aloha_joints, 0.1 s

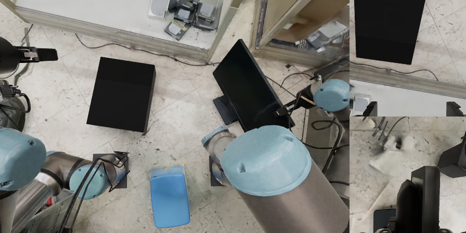R joints 33 -98 124 -98 -95 -81, 256 -481 327, -25 21 -95, -37 88 30, 44. L joints 73 -126 112 -103 -82 -15, 375 347 605, 45 2 -89, -1 100 1, 88. Camera 149 1 1056, 12 -4 -99, -1 -100 3
[1.280, -2.192, 1.963, -1.792, -1.424, -0.266, 1.00, 0.576, -1.705, 2.169, -1.718, -1.666, -1.407, 0.50]

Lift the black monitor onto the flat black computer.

[1.280, -2.192, 1.963, -1.792, -1.424, -0.266, 1.00, 0.585, -1.656, 2.124, -1.733, -1.698, -1.508, 0.05]
